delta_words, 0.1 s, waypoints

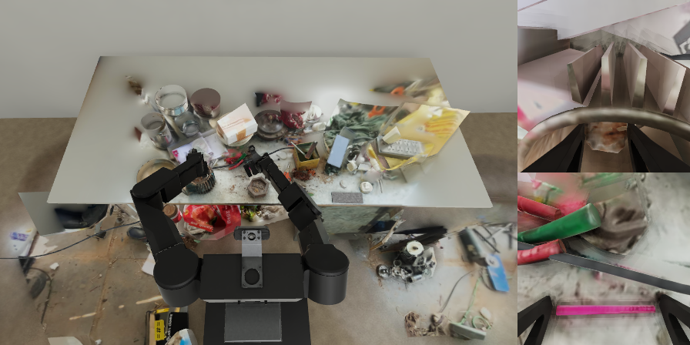R -26 1279 720, -32 82 48, 84 0 55, 98. L -305 1239 626, -11 99 -3, 97 12 22, 39. Camera 1293, 0 88 47, 100 0 0

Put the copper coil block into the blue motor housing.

R down 2 tipaway 0 close 28 L right 1 tipaway 0 open 5
